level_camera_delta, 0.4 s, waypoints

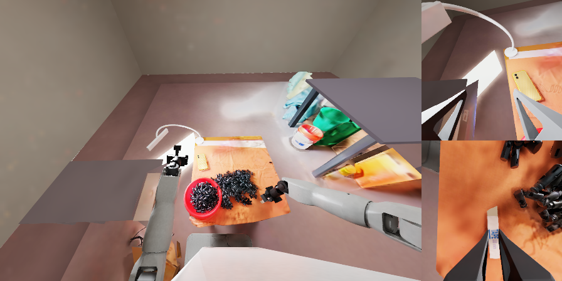R 399 925 214, -23 96 -14, -36 5 93, 18. L -228 714 447, -9 58 81, 99 15 0, 89. Base. Camera 938, 0 77 64, 100 0 0

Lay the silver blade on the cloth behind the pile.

R496497500501500500482
